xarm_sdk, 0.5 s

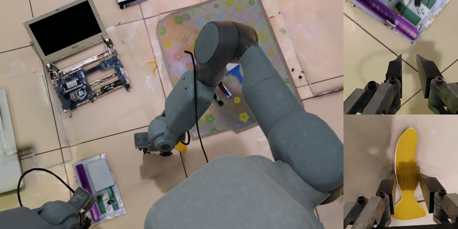R 269 -64 13, 0 -1 -100, 87 -49 1, 30. L 222 277 146, 0 0 -100, -94 -35 0, 18. Camera 102 27 1467, 17 -12 -98, -58 -81 0
right.set_servo_cartesian([268.6, -64.4, 12.7, 179.7, 0.2, 60.6])
right.set_gripper_position(251)
left.set_servo_cartesian([222.2, 277.0, 145.9, 180.0, -0.1, -69.6])
left.set_gripper_position(152)

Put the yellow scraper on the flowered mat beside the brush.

right.set_servo_cartesian([270.3, -75.1, 45.1, 179.6, 0.1, 62.8])
right.set_gripper_position(0)
left.set_servo_cartesian([222.1, 276.9, 146.0, 179.9, -0.1, -69.5])
left.set_gripper_position(148)
